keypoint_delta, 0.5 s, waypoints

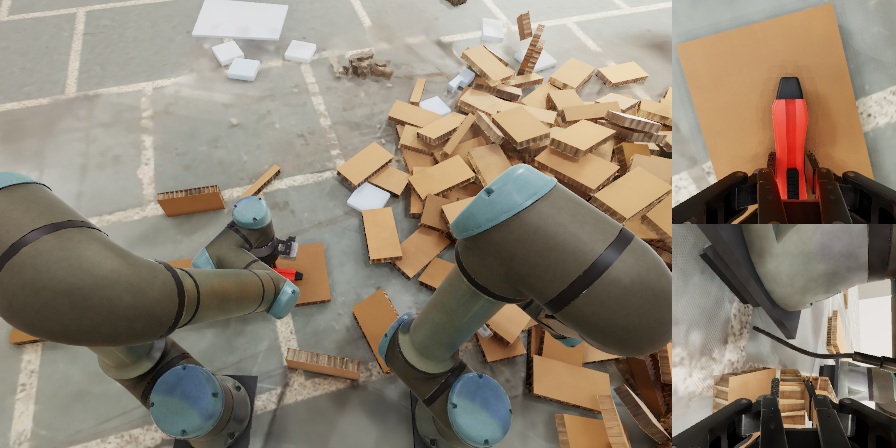R 204 939 229, -71 48 -52, -44 -88 -21, 26. L -168 977 440, 1 100 0, -12 0 -99, 32. Camera 1031, 1 85 52, 100 -1 0

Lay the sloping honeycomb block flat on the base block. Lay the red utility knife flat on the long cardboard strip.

R500514502510519504491481495 L501509500497500479502501521
